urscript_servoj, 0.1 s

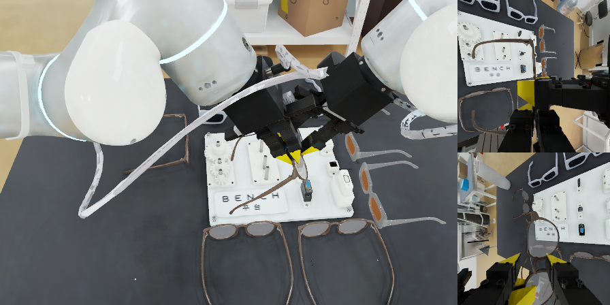R joints 64 -30 -36 120 13 48 21, 517 -71 232, 1 57 -82, 1 -82 -57, 38. L joints -22 -39 3 108 15 48 -31, 481 -67 244, -4 -51 -86, -4 -86 52, 3. Camera 110 35 685, 65 -1 -76, -1 -100 0
servoj([1.1145, -0.5230, -0.6240, 2.0882, 0.2311, 0.8447, 0.3747]) # right
rq_move(140) # right
servoj([-0.3827, -0.6838, 0.0474, 1.8822, 0.2628, 0.8339, -0.5443]) # left
rq_move(245) # left

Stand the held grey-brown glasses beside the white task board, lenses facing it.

servoj([1.1110, -0.5228, -0.6282, 2.0876, 0.2326, 0.8422, 0.3775]) # right
rq_move(123) # right
servoj([-0.3831, -0.6814, 0.0482, 1.8816, 0.2635, 0.8323, -0.5450]) # left
rq_move(255) # left
